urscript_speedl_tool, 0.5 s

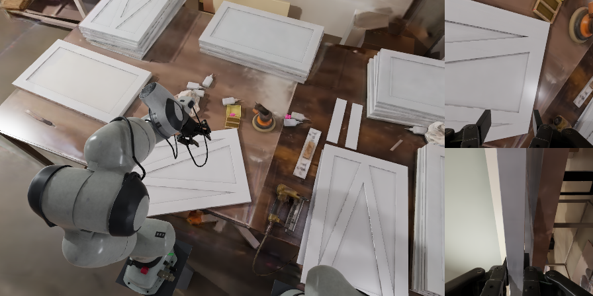R 553 1168 -25, -9 6 99, 0 100 -6, 17. L -80 988 559, 46 89 -2, 85 -43 29, 56. Camera 1203, 0 88 47, 100 0 0

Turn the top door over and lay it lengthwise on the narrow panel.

speedl(in_tool([0.000, 0.004, 0.001, 0.01, 0.01, -0.01]), a=5) # right
rq_move(254) # right
speedl(in_tool([0.010, -0.044, -0.010, 0.05, 0.01, 0.01]), a=5) # left
rq_move(96) # left
